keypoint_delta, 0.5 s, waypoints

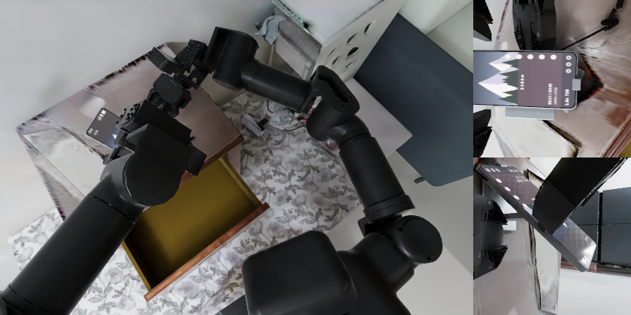R -251 647 297, -66 36 -66, -70 0 71, 0. L -265 581 259, -58 76 30, -41 5 -91, 82. Camera 1167, 0 94 33, 100 0 0

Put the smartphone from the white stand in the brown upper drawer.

R500508500500502500500502500 L493509502499498497498500497
